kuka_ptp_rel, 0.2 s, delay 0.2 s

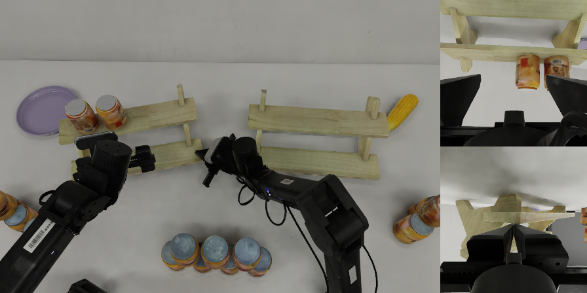R joints 35 120 64 32 -25 -13, 410 64 53, 43 83 -36, -89 46 -2, 0. L joints -26 67 67 -46 -27 -29, 316 226 231, 75 13 -65, -22 98 -5, 81. Camera -10 -17 892, 47 2 -88, 2 -100 -1

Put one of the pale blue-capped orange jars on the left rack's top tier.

L: PTP_REL {A1 0.09, A2 -8.71, A3 -5.62, A4 0.60, A5 9.52, A6 8.16}
L: GRIP(86.9)
